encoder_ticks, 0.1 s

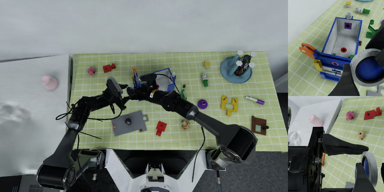R joints 51 93 -71 29 18 8, 291 91 245, 41 72 -56, 45 -70 -56, 25. L joints -8 70 -44 -67 44 92, 289 116 228, 46 -70 -55, -85 -52 -5, 51. Camera -4 -1 999, 33 5 -94, 0 -100 -6
2623,3108,1240,2377,2250,2140,25,1962,2840,1543,1291,2546,3092,51

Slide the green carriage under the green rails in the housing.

2623,3098,1243,2369,2256,2147,0,1962,2840,1543,1291,2546,3092,40
